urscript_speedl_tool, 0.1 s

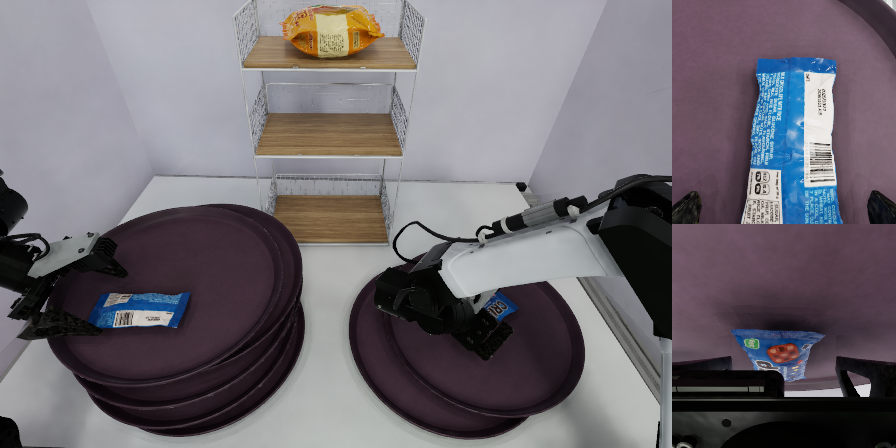R 262 537 360, 62 65 43, -58 1 82, 95. L -331 417 301, 66 75 9, 8 5 -100, 95. Camera 589, 1 66 75, 100 -1 0

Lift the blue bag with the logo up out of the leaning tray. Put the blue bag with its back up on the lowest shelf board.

speedl(in_tool([0.003, -0.003, 0.001, 0.00, 0.00, 0.00]), a=5) # right
rq_move(0) # right
speedl(in_tool([-0.006, 0.004, -0.004, 0.05, 0.01, 0.01]), a=5) # left
rq_move(0) # left
